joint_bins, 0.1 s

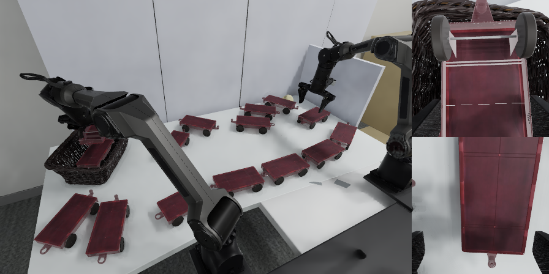R joints -9 116 -87 1 61 67, 409 -370 93, 6 2 -100, -98 -21 -6, 93. L joints 32 136 -125 -30 65 63, 522 518 146, 50 -21 -84, -35 -94 2, 74. Camera -229 435 569, 74 -33 -58, -41 -91 0

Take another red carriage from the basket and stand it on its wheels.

129 128 127 138 130 123 240 126 125 132 124 128 123 159
